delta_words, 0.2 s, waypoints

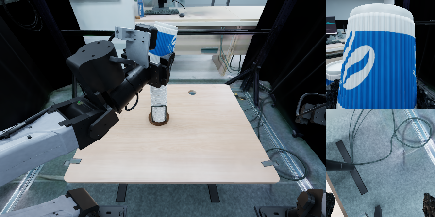R 538 397 309, 24 88 42, 88 -1 -48, 93. L -9 161 368, 51 -13 85, 86 5 -51, 71. Camera 547, 0 71 70, 100 1 0

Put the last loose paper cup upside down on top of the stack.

R away 1 tipaway 0 open 1 L left 3 up 54 away 46 tipaway 16 ccw 4 tipleft 3 close 3
